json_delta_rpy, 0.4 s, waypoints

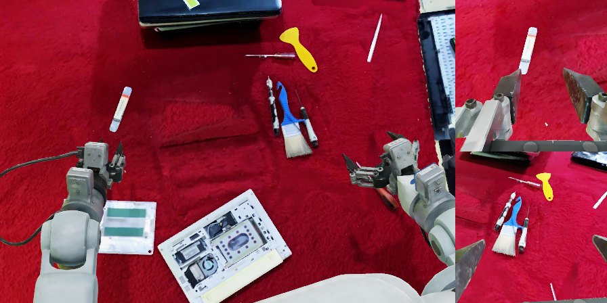R 292 -316 224, 75 12 -65, 16 -99 0, 101. L 470 180 139, 67 -28 -69, -39 -92 -1, 40. Camera 130 24 1329, 20 -6 -98, -30 -95 0

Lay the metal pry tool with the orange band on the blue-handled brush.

{"right": {"position": {"x": -4.6, "y": -70.7, "z": -0.1}, "rotation": {"roll": -0.8, "pitch": 3.2, "yaw": 0.7}}, "left": {"position": {"x": 87.9, "y": -11.2, "z": -60.5}, "rotation": {"roll": 2.0, "pitch": 4.8, "yaw": -8.7}, "grip": 0.39}}
